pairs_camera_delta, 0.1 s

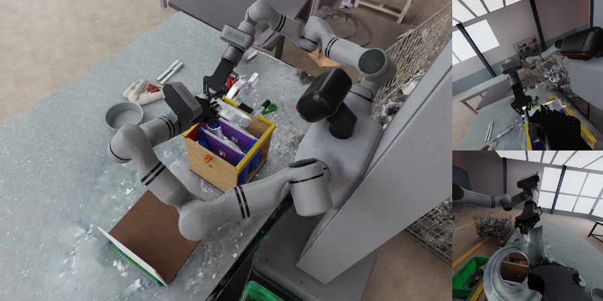R -58 -162 966, -49 87 -4, -86 -48 16, 6. L -34 -128 875, 55 -37 75, 63 77 -8, 6. Camera 1090, 0 -56 -83

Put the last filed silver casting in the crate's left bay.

R: position x=+0 y=+0 z=+1 grip=+15 | L: position x=+0 y=-1 z=-1 rotation rx=+0.1 ry=+0.0 rz=+0.0 grip=-6
